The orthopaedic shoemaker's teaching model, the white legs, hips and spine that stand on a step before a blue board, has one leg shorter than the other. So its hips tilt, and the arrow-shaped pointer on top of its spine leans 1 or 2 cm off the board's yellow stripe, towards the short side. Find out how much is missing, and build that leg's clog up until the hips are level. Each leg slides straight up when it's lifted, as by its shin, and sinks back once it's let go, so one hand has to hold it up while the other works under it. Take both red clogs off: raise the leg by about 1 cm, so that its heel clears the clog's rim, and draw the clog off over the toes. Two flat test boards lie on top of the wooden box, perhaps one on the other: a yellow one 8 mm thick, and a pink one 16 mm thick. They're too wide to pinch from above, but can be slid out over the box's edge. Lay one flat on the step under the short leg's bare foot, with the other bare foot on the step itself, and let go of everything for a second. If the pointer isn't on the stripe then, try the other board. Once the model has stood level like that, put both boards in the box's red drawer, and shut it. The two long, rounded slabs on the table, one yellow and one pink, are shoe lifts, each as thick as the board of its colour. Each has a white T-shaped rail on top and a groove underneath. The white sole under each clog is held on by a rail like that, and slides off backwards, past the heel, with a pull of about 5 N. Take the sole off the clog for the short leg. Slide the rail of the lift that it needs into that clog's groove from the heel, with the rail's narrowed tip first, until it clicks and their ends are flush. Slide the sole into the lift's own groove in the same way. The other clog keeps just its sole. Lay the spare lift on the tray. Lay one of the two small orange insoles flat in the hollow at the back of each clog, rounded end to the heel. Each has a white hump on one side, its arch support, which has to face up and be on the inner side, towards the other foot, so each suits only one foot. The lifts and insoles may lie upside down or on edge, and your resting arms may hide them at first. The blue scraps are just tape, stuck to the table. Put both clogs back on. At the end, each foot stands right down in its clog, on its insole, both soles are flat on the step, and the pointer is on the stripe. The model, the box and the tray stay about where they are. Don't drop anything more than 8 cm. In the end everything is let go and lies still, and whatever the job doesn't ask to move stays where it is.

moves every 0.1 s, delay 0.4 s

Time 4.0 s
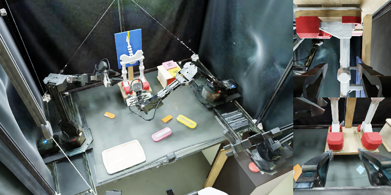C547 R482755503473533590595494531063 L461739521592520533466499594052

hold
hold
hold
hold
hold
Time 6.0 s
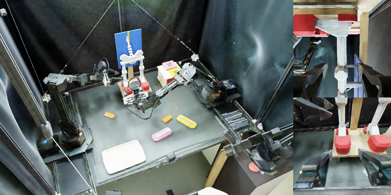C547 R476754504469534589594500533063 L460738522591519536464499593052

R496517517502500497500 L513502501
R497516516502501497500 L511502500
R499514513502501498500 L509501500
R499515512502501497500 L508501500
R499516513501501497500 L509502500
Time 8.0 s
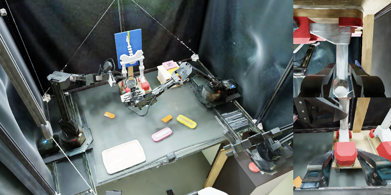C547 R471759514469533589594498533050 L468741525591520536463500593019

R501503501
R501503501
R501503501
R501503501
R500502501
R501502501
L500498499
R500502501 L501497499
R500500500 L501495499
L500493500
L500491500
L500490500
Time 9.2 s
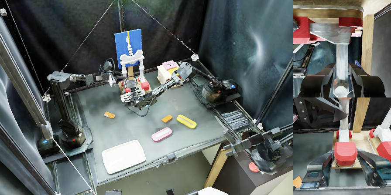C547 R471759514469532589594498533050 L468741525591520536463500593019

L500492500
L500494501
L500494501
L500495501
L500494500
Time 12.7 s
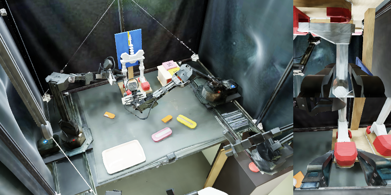C547 R474759508472532590595498531050 L468737524591521535464501593019

R520489460500497502490 L499495503
R522489463500498502490 L499496503
R525488462500498502490 L499497503
R530490464500497503490 L498504502
R534492468499496503490 L498509503
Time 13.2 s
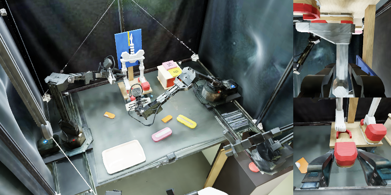C547 R481759495472534590595495531050 L468736524591521535464501593019

R537491472499495503490 L497516503
R538488478499494504490 L497523502
R540490482499494503490 L498527502
R540492484499493503490 L497529502
R528491487498495503490 L497523502
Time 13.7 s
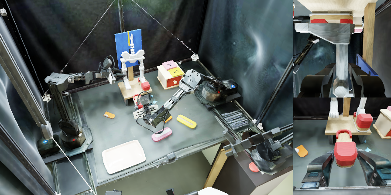C547 R493761483471533590594494533050 L468736524592519535464499593019

R528491488498494503490 L496517501498499500516
R533493491499494503490 L496514501499499500516
R539494490498493503490 L495514501498499501513
R529493489499493503490 L494515502497498501500
R529494490498493502490 L487511500497498501510
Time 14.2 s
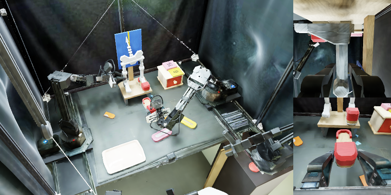C547 R509763478465532588592494539050 L468742524592518535465498594020

R534496494498493502490 L481508496497498501510
R540497494499492502490 L476505496497498501506
R529495492499493502490 L479502499498497501500
R530495493499493502490 L481499496496497502500
R534497497498493502490 L481496493494496504500
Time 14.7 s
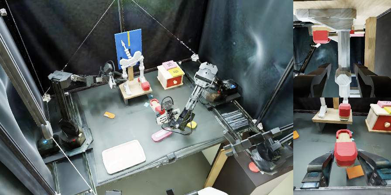C547 R522764476459532585589495544050 L468743522592518534466498594040

R540499498498492502490 L478493493494495505500
R530498496499493502490 L482498496496496504500
R530498498499493502490 L489500497494495506500
R534499501499493502490 L495500495491493508500
R540500501499491501490 L499496493490493509500
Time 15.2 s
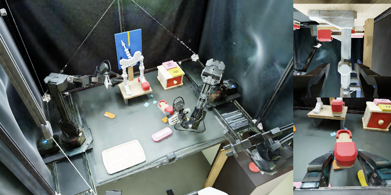C547 R536766476453532582586496551050 L462740519592522534465501594044

R529498498499493501490 L501500494493496507500
R529499501500493501490 L502498495494495507506
R533500505500493501490 L502495495493493508506
R541502506500491501490 L504492494493493509500
R530500503499492501490 L503495497496495507500
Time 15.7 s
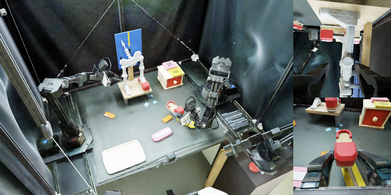C547 R550768477445532577581497559050 L460737516587534537459507591044

R529500506499492501490 L504496498497494507500
R532501510499492501490 L505496497495492507500
R539502511500490501490 L508494494494492508500
R529500506500492501490 L505494498497495506500
R527502509500493500490 L506496500498493507505
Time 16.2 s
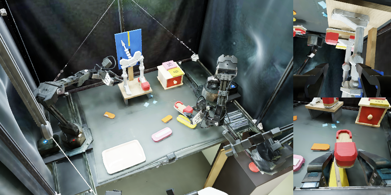C547 R563770479439532572575497566050 L462735511580547538451513586049

R530505513500493501490 L509496501497490508505
R531506512500492501490 L512495500498491507500
R524512509500492501490 L517494503499490507500
R516519508501494500490 L520495507499487508500
R509519505502496500490 L527497512501485509506
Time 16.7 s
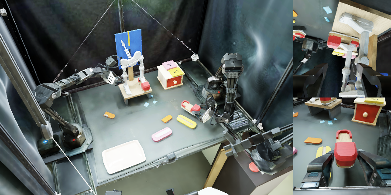C547 R576771483432533566569498572050 L465733507570558541441517579052

R504515503502498501490 L530501515502484510506
R502508503 L531504518504483510505
R501503502 L531505519505483510500
L531507518507483509500
L529507517508482508500
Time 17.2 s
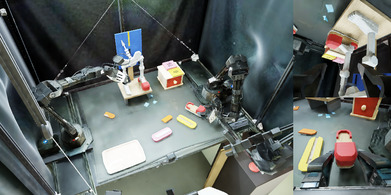C547 R584778485428534561564498577050 L474731506555568549423517562057

L528509514509482507500
L527510512509482507500
L525512509510482506500
L523513507511482505500
L521515505512482505500
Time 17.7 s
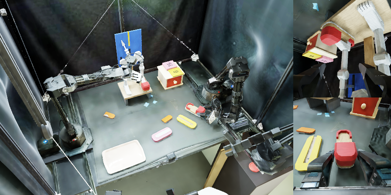C547 R584780486428533561564498577050 L486733511530570565407506536060

L519515505513482504500
L516516503513483504500
L515515502514483503500
L513516500514484503500
L511516500513486503500
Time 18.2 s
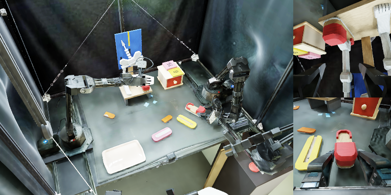C547 R584779486427532560563498578050 L496738512503561579400498506060

L507512501510489502500
L505509502509491501500
L504508502508493501500
L504509502507494501500
L504508501507494501500
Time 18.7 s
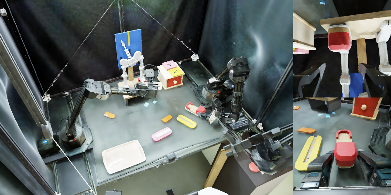C547 R584779486427532560563498578050 L501744511480546587402496480060

L504506503506495501500
L503506503505496501500
L503505502506496500500
L503505502505497501500
L503503503503499501500
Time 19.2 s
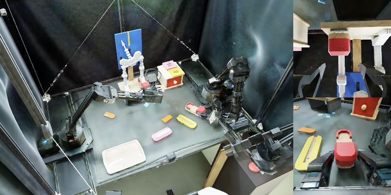C547 R584779486427532560563498578050 L502747509470538587405498468060

L502501504
L501500505
L501501505
L501501505
L501502504
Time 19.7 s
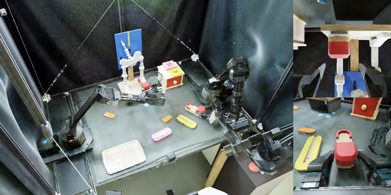C547 R584779486427532560563498578050 L502749509465534587407500463060

L500500504
L501500502
hold
L499500502
hold
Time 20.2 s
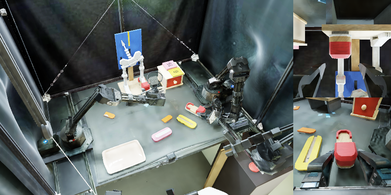C547 R584779486427532560563498578050 L503749509465533588407500464060

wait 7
L499500500
L500500498
R500500500500500500514 L500500499
R500500500500500500509 L500501500
R500500500500500500510
hold
hold
hold
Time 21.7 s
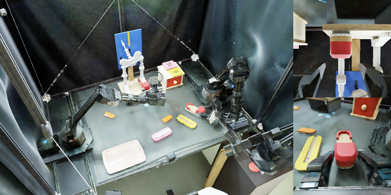C547 R584779486427532560563498578055 L503749510465533588407500464060

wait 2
R502494498
R503489497
R502478496499499499500
R500470495
R486472499498496498500
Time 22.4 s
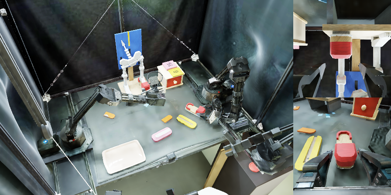C547 R584779486427532560563498578061 L503749510465533588407500464060

R472478504498495497500
R472486506498497497500
R469493509498497497500
R465496510498495497500
R461497511498494496500
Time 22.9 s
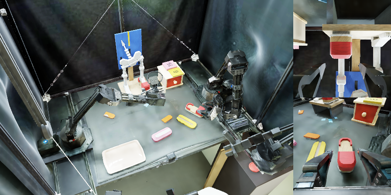C547 R582770485425533558561498580061 L503749510465533588407500463060

R460498513498494496500
R460499514497493496500
R460499515497493496500
R473499509498495498500
R474499511498495498495
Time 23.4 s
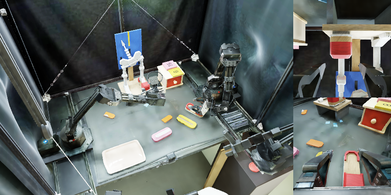C547 R567767490424538552555497583061 L503749510465533588407500463060

R470499512498492497495
R465499517498493496500
R464497519498491496500
R464496520497490496500
R471496517498491497500
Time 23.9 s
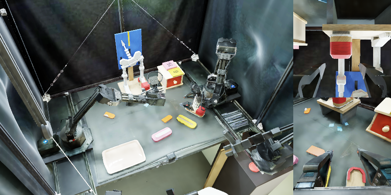C547 R553767496421544543547498588059 L503749510465533588407500463060

R472493517498490497500
R471491519498488496500
R478493516498492497500
R480490517499492498495
R479487517499489497495
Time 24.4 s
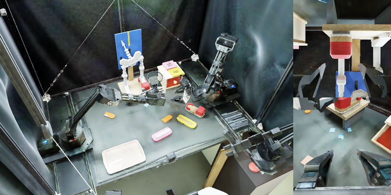C547 R539766505420551532536499593057 L503749510465533588407500463060

R476481526499488497500
R475475527499488499500
R481479517499491501500
R481476516499491502500
R478473517500488503500
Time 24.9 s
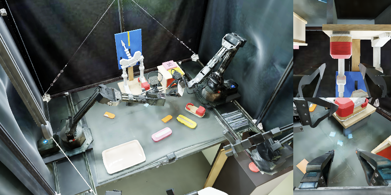C547 R531764513420557518522499598053 L503749510465533588407500463060

R479473519500490503500
R476472520499490506500
R473470519497488508500
R473471520495491508500
R471472520496490510500
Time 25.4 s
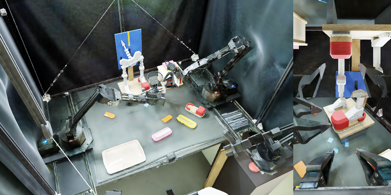C547 R524756522419559506507500600053 L503749510465533588407500463060

R471475518497487512500
R476479515497490511500
R477482515496492512500
R478485512497492513500
R479485514497493513500
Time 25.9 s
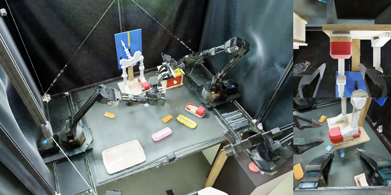C547 R514748529415552490489501599053 L503749510465533588407500463060

R485487511497496509500
R487488510498497509500
R487489509499496510500
R488490510499496510500
R488489510499497510500
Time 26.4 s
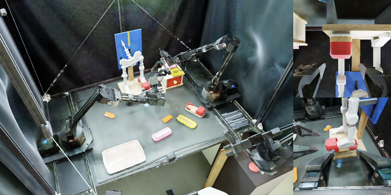C547 R507744534411539477476503597053 L503749510465533588407500463060

R489489510499498509500
R489490509498498509500
R489490509499497509500
R491490508499498507500
R494490507500499505500
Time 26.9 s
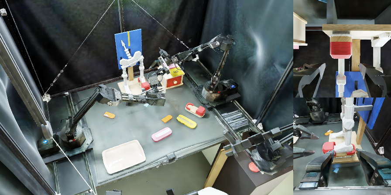C547 R504744536409530471470502595053 L503749510465533588407500463060

R495490505500500504500
R496491505501500504500
R496491505501501504500
R496491506500501503500
R497492504
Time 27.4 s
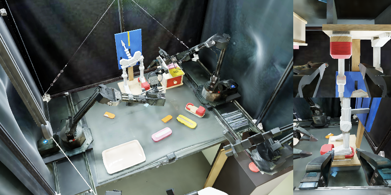C547 R501743537408524468467502594053 L503749510465533588407500463060

R498496503
R499497501
hold
hold
hold
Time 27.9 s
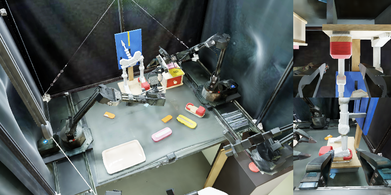C547 R501741538408522468468500595053 L503749510465533588407500463060

R498500500 L499503501
R497500499501500501500 L499505503
R492502497 L498509509
R488503495 L496515513
R483504491501499501495 L491516521
R482504489501499501495 L490515523
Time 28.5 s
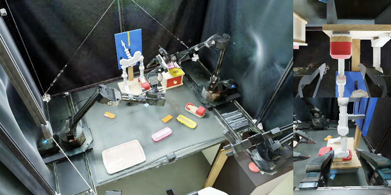C547 R500741539407521469468500595053 L503749510466533588407500464060

R485504490 L491511520
R488503490 L492509516
R489503492 L494507514
R490503491 L495505513
R491502493 L495505511
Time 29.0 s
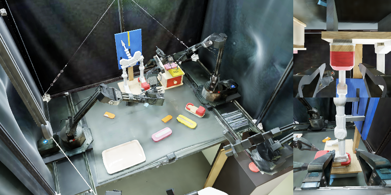C547 R495742538407520470469500595048 L501754515466533588407500464060

R492502493 L494505511
R495501493 L495504508
R495502493 L495504509
R494502492 L496503509
R494502493 L495504508
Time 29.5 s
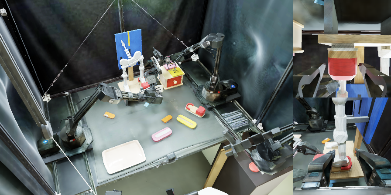C547 R490743537407520470469500595048 L500757520466533588407500464060

R496500493 L496502506
R498500494 L497502504
R499500495 L498501503
R499500495 L497501503
R500501495 L498502503
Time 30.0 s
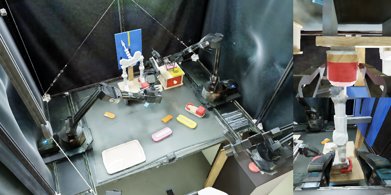C547 R488743536407520470469500595048 L499758522466533588407500464060

R500500496 L498501503
R500500497500499500460 L498500503500500500470
R500500499500499500460 L498501502500500500470
R500500500500500500467 L499500500500500500481
R500500502500500500481 L499500500500500500482
R500500502500500500481 L499500500500500500482
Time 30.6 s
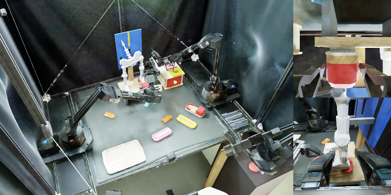C547 R488743535407520469469499595041 L499758523466533588407500464055

R500501503500501500481
R500499503
R500500502
R500501503
R500501502
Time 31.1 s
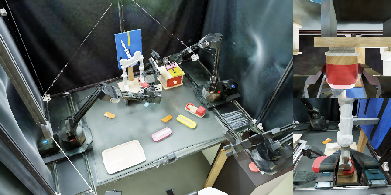C547 R488743534407520468467499594020 L498758523466532588407500464050

R500500502
R500500502
R500500503
hold
R500500503
R500497502
R500496501
R500492501
R500490500
R500490500
R500490500
R500491500
R500490500
R500490500
R500491500
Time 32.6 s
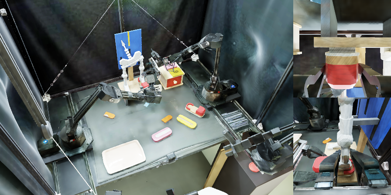C547 R488743534408522468467499595020 L498758523466532588407500464050

R500493500
R500494500
R500496500
R500498500
hold
hold
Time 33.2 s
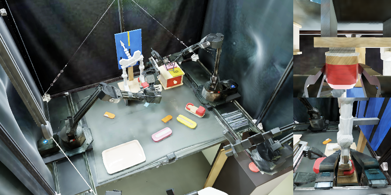C547 R488742534407521469468499595020 L498758523466532588407500464050

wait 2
L502500496
L503500492
L507499484
L511499475
R500499500 L514500472
L515499470
R500496501 L513498474
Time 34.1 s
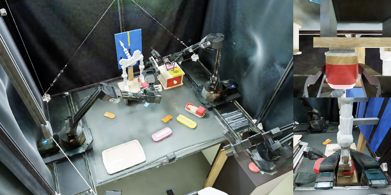C547 R488741534407521469468499595020 L498758523465532588407500463050

R501494501 L512496479
R500492501 L513494477
R501493501 L516492472
R501496501 L519490461501503499490
R501498501 L520490453501503499490
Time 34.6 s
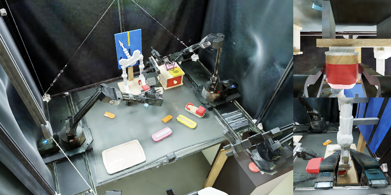C547 R488740533407520469468499595020 L499758516464532587407499462050

L519489456501503498490
R500501502 L517488457502504498490
R500503502 L515488458502504498490
R501504502 L512488464502504498490
R501515502 L514490477503509497490
